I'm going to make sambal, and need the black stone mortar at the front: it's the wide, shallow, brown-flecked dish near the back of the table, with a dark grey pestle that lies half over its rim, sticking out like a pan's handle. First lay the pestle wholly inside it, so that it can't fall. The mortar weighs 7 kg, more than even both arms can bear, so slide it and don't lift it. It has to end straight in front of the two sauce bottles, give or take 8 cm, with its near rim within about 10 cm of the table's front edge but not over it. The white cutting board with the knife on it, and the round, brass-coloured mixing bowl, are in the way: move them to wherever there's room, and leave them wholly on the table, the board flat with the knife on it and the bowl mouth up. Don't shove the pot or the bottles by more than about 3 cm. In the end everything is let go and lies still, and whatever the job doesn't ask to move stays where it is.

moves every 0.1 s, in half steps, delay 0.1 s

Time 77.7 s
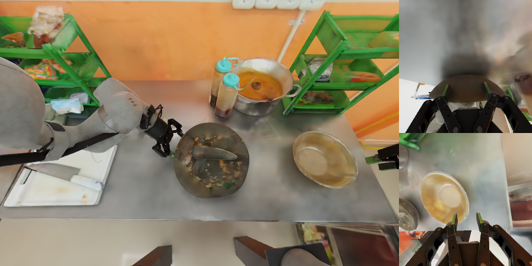C561 R650627288471595511590531468053e596493220 L482645312557579478536500593087e425509245

L594480480
L596480481
L597480479
L599478480
L596478481
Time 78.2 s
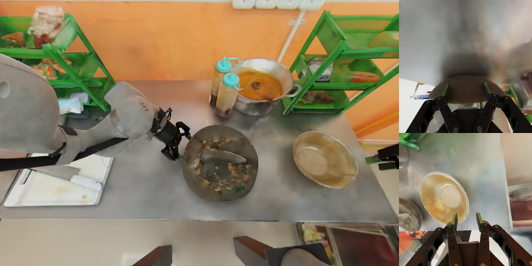C561 R650627288471595511590531468053e596493220 L490646309557579478536500593087e428509244

L593478484
L568482493497498501500
L547484502
L529488509498498504500
L521488513
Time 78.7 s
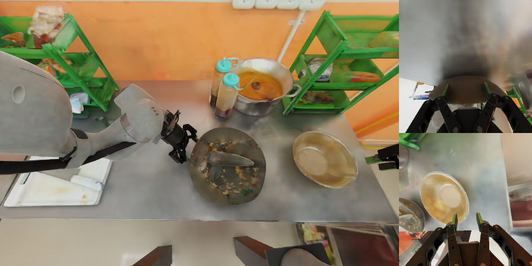C561 R650627288471595511590531468053e596493220 L497646306556579478536500593087e430509244

L516492515500496504500
L510494517500496504500
L505496519501496507500
L500498522501496507500
L500498522501496507500
L500498522501496507500
L500498522501496507500
L500498522501496507500
L500498522501496507500
L500498522501496507500
L500498522500496504500
L501498520
L501500518
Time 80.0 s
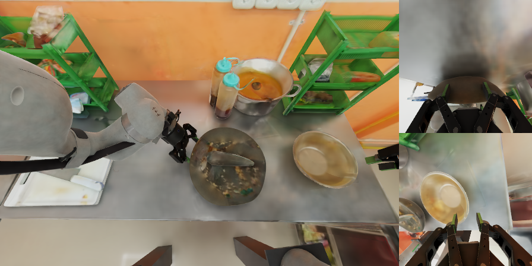C561 R650627288471595511590531468053e596493220 L496646307555581479535501594087e431508243

L502500516
L502502512
L502504505
L504506502
L503508499
